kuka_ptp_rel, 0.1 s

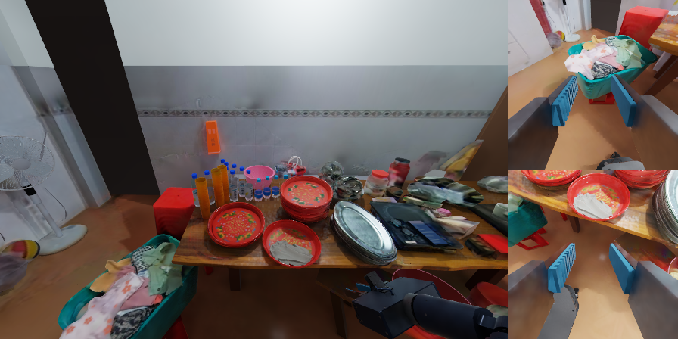R joints 118 -96 48 140 -4 -126 -158, 425 -279 237, 63 21 -75, 34 -94 1, 37. L joints -27 -97 155 -119 117 85 -91, 248 368 116, 67 55 -49, 64 -77 0, 37. Torso joints 554. Base. Head 0 26. Camera 142 1 751, 90 0 -44, 0 -100 0

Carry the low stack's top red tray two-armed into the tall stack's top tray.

R: PTP_REL {A1 1.83, A2 1.44, A3 -0.27, A4 -0.63, A5 2.48, A6 0.08, A7 1.90}
R: GRIP(35.4)
L: PTP_REL {A1 1.07, A2 1.04, A3 1.03, A4 -0.73, A5 0.86, A6 -0.01, A7 0.29}
L: GRIP(35.4)
